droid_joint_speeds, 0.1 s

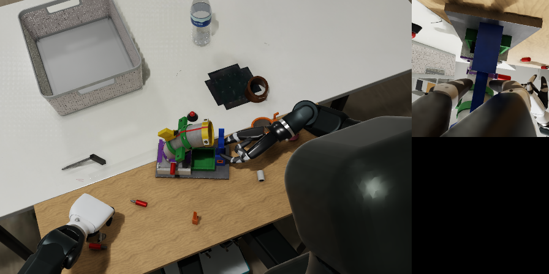R joints -54 -37 64 30 -138 25 -63, 462 -50 80, 42 82 -39, -91 39 -18, 20, tips -21 55 216, -14 92 210, -21 60 145, -42 70 137, -64 81 133. L joints -45 71 -66 -11 30 -6 -18, 379 293 45, -17 -17 -97, 83 -55 -5, 21, tips 24 97 184, 18 139 182, 26 99 132, 45 106 120, 66 117 112. Camera -4 184 1107, 44 -18 -88, -38 -93 0

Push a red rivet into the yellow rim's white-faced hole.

[0.00, 0.00, 0.00, 0.00, 0.00, 0.00, 0.00, 0.73, 0.000, 0.000, 0.000, 0.000, 0.000, 0.000, 0.000, 0.000, 0.000, 0.000, 0.000, 0.000, 0.000, 0.000, 0.000, 0.10, 0.06, -0.01, 0.01, 0.07, 0.04, 0.07, 0.72, 0.000, 0.000, 0.000, 0.000, 0.000, 0.000, 0.000, 0.000, 0.000, 0.000, 0.000, 0.000, 0.000, 0.000, 0.000]
